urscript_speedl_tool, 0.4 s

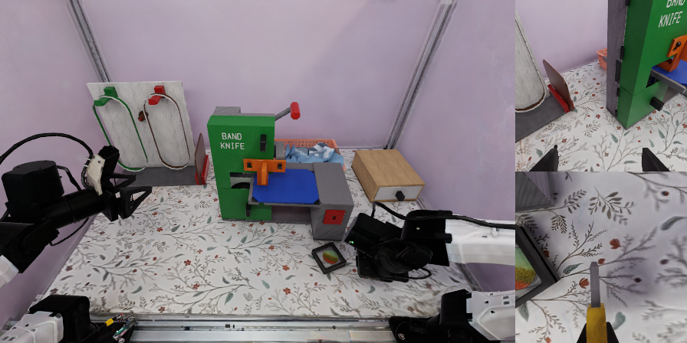R 274 586 317, 4 93 36, 99 2 -16, 11. L -286 395 427, 59 26 76, 79 1 -62, 67. Camera 647, -1 64 77, 100 1 0

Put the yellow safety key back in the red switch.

speedl(in_tool([0.045, -0.107, -0.048, 0.10, 0.33, -0.15]), a=5) # right
rq_move(255) # right
speedl(in_tool([0.000, 0.000, 0.000, 0.00, 0.00, 0.00]), a=5) # left
rq_move(77) # left
